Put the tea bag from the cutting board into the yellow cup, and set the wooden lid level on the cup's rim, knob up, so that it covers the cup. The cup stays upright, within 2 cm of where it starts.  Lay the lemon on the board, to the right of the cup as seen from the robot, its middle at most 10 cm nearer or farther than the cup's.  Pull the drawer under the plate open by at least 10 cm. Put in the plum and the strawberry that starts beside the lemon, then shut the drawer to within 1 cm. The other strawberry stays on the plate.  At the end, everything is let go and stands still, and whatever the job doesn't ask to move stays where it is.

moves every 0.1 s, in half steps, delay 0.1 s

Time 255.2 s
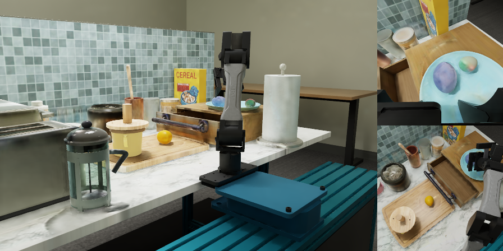C511 R541541634469565570594512531073

R524486536511506494500
R522482536512504492500
R522482534512504492500
R522486534512504492500
R520492524509504493500
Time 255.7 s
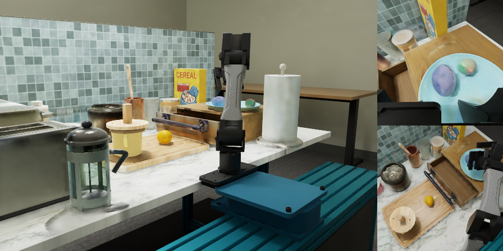C511 R542539637469563572595511531073

R518496514505504493500
R512498507502504494500
R508498506
R506498502
hold
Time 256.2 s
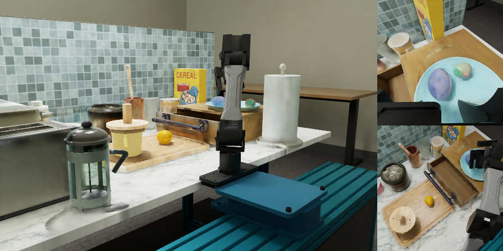C511 R543539639472562573595508529073

hold
hold
R491516520502496501500
R486530538
R485538539
R478542530
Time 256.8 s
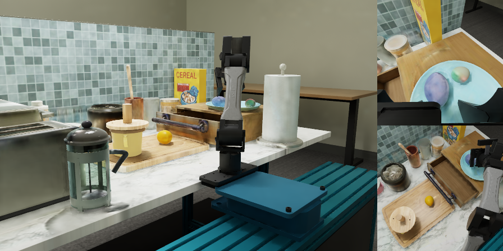C511 R544542644473561575595507529073

R476530526
R476518525
R480510522501498503500
R484510517
R486512513
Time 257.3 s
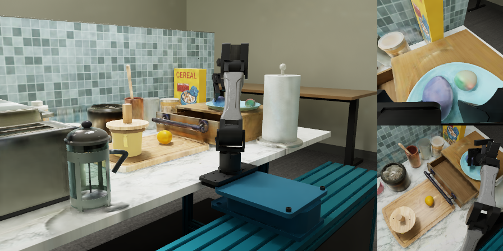C511 R542546648472561574595507531073

R484516513
R482516512
R482514507
R483512504
R487510501
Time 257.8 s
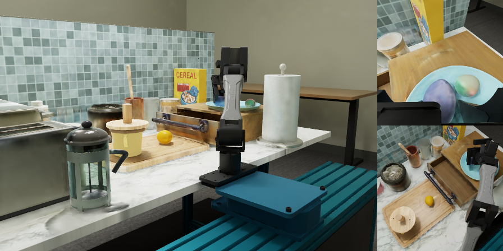C511 R541548651472560575595506531073

R487508499
R488508497
R488508497
R488508497
R488506497
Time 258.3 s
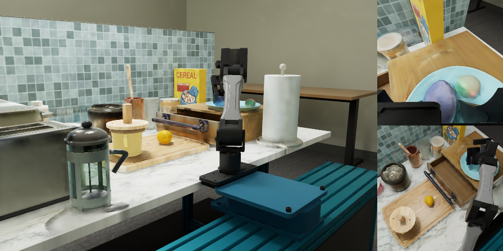C511 R540549652472560574595507531073

R491506496
R496502498499500502495
R501502498500500500495
R501502498500500500490
R501502498500500500490
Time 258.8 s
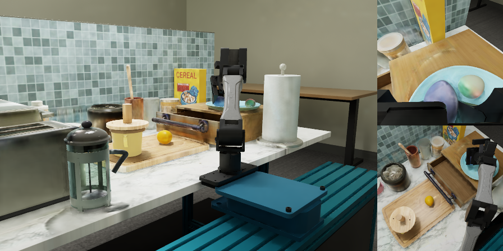C511 R539549652471561574595508530067

R501502498500500500490
R501502498500498500490
R501502498500498500495
R501502498500498500495
R501502498500498500495
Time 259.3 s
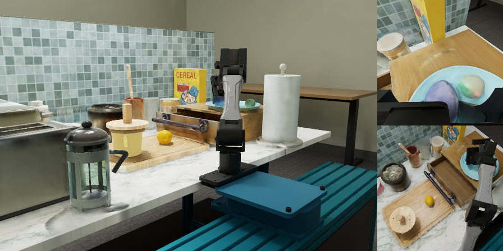C511 R539549652471561574595508530065

R501502498500498500505
hold
hold
hold
hold
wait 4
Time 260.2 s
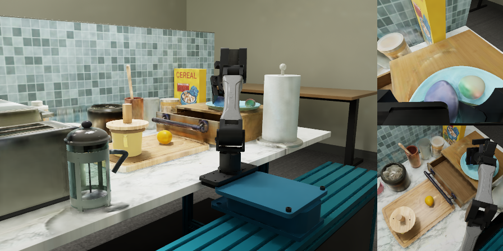C511 R539549652470560574595508531065

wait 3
R499486502
R499470506
R498440495
R499412493510502498500
R500420496511502496500
R500426504514502497500
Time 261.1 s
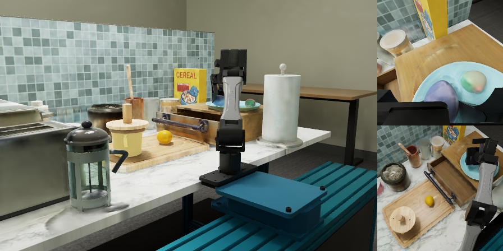C511 R538548647469567568594513530065

R503422514519502495500
R503432514519502497500
R503432514519502497500
R503432514517502496500
R503434512517502496500
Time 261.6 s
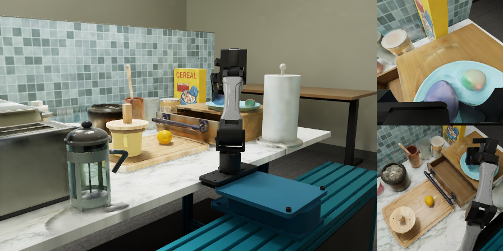C511 R538546647469565569594512531065

R503450508512502497500
R502484501
hold
hold
R500504500
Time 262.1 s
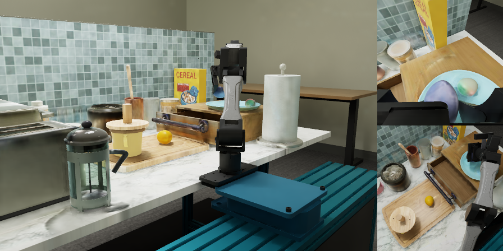C511 R539537649471560574595508531065

R498508499
R498508499
R498510499
R498510499
R486516483495510502500
R473522467492522503500
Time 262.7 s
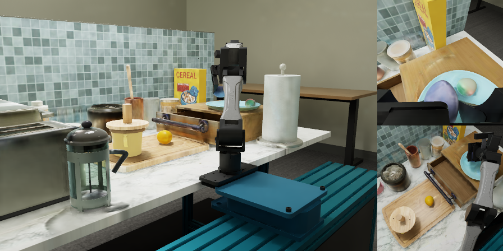C511 R539538649472560575595507530065

R458520441484534506500
R450502428484544506500
R468486447491538505500
R475484446494542504500
R478494440491548505500
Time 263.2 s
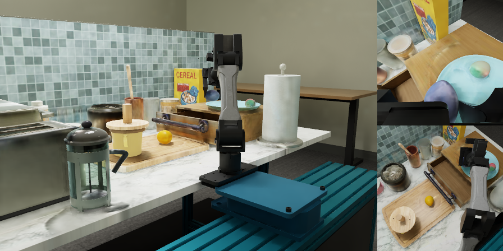C511 R528540639482566573598511514065

R492506449489542504500
R479510447489544504500
R475516437487548505500
R484514447489540504500
R480522446489542506500
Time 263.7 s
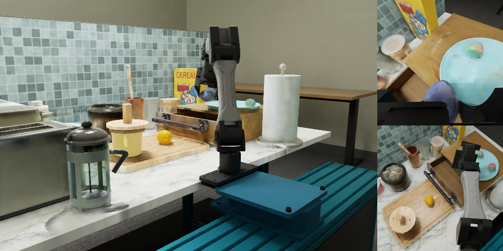C511 R521540629499570571599513489065

R480536441486548507500
R491536450487540505500
R488550458485542504500
R491562459484546506500
R494584463479552508500
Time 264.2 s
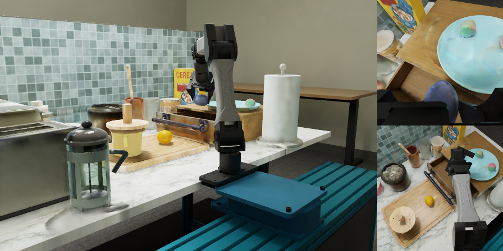C511 R516545621514576564592514463065

R493604471476556509500
R500614489477554508500
R506618501478550506500
R508594512484542506500
R507562518494530504500
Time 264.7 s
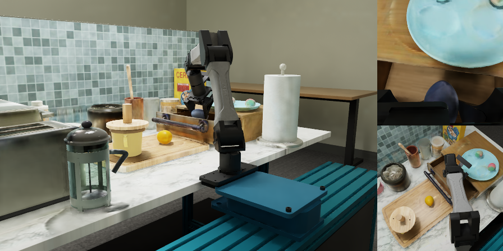C511 R514563616527585545577509437065

R505544519501520503500
R506540516501512503500
R505544513499508502500
R507550505494506499500
R508556501492506499500
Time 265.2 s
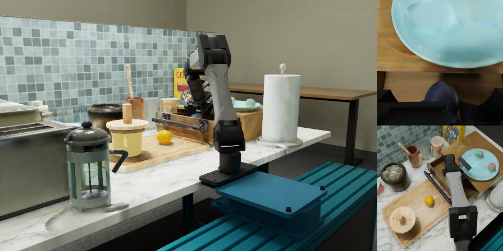C511 R514565619529584545572512432065

R507554503494504499500
R507550503494504499500
R509546500494504499500
R511548496492504499500
R511544496492504499514
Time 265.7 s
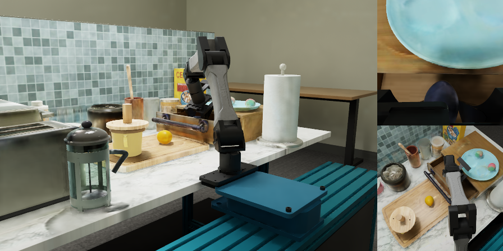C511 R514568621529584546571513431065

R511544494492504499510
R509542495492502499507
R509542493492502499500
R509542493492502499500
R509542493492502499500
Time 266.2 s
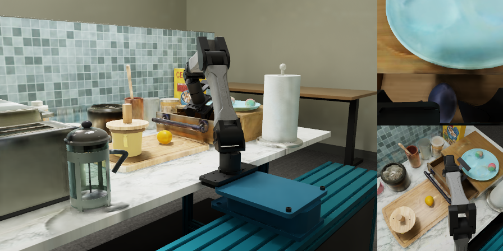C511 R514568621529584546571513431074

R508538491492502499500
R507528490494502499500
R505516493
R503506497
hold
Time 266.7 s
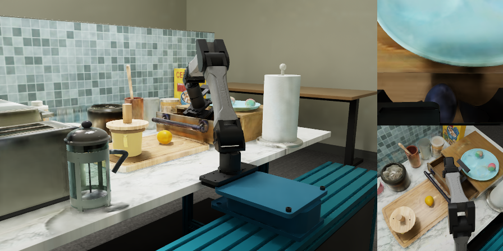C511 R514573620530585543571510431074

hold
R500468500499498497500
R498436504500496496500
R499394497505490489500
R497360501513482486500
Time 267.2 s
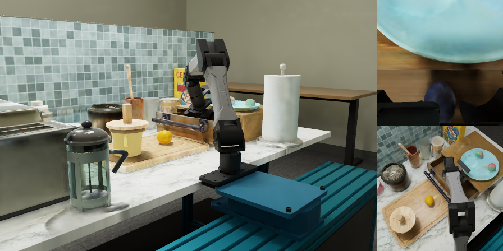C511 R515570617532587538571505430074

R525352493514476482500
R543336497519472482500
R534358506521478487491
R562364512518476484491
R590374515513474480500
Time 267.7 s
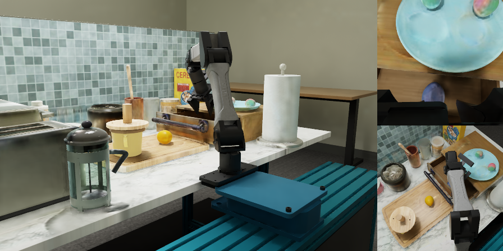C511 R521554615535583544579500438064

R600386515512474477500
R596386515513474480500
R582388518515472480500
R549400517514474487500
R549406519514474487500
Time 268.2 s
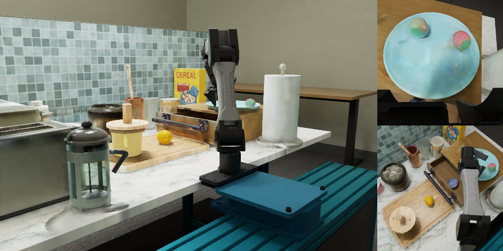C511 R542546618540579546583489446066

R555410524516474487500
R569408528517472486500
R555414519514476488500
R553422523512476488500
R549432532514474488500
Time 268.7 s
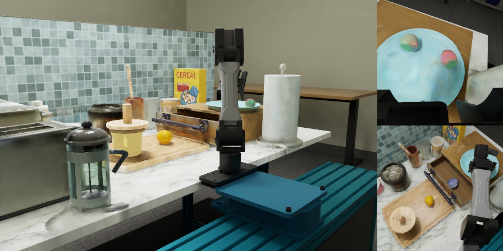C511 R556541620541575551587484453066

R548442536512474488500
R544456530507476488500
R525468522506482492500
R513482525505484493500
R507488529504484495500
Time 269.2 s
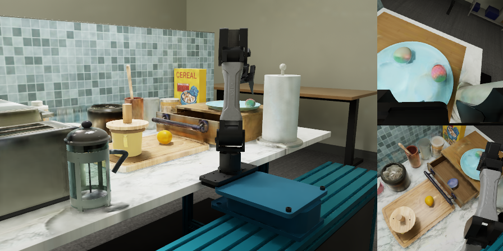C511 R564536624541571558589481460066

R507492529504486495500
R510490526504488495500
R509484525506490496500
R507480525506490496500
R507478525508490497500
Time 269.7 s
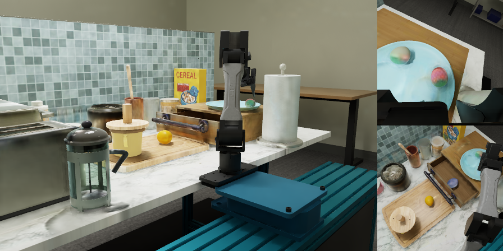C511 R567540627540571558590479463066

R507478525508490497500
R504476521508490497500
R501476518506492496500
R497474516505492498500
R496474514505492498500
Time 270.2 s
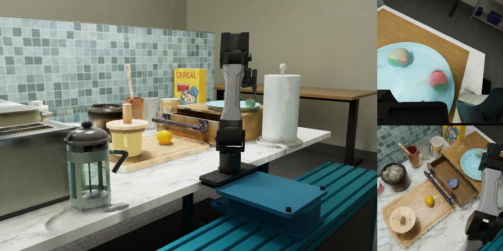C511 R568541629540570559591478464066

R496472514505492498500
R496472514505492498500
R496476509505494498500
R496488505
R497496501
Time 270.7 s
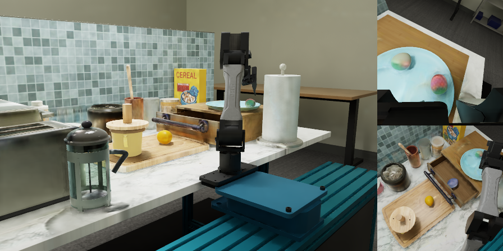C511 R568538631539568561591478466066

R497496501
R497496501
R498496499
R498496499
R500496500
R500496500
R500496500
R500496500
R500496500
R510514517
R520528530501500503500
R520542535
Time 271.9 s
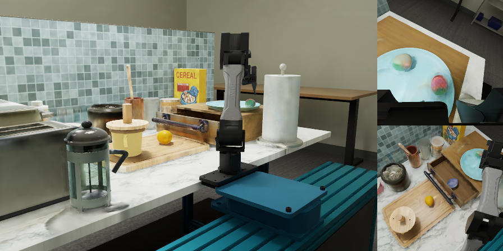C511 R568537632539567563592479466066

R523556532
R521552527
R518540525
R515528522
R515522520
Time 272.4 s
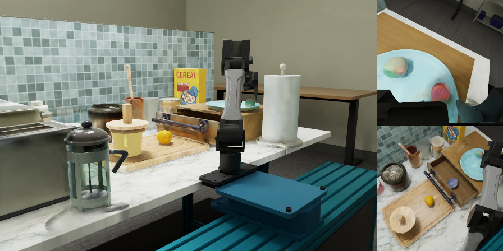C511 R571545638538569562592479466066

R514524517
R515528515
R513530514
R512528514
R511524509
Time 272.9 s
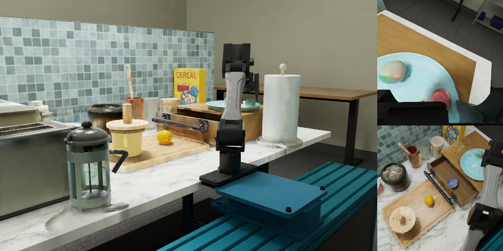C511 R573547641538568563592480466066

R508522506
R509520504
R507518503
R507518503497498501495
R507518503497498501495
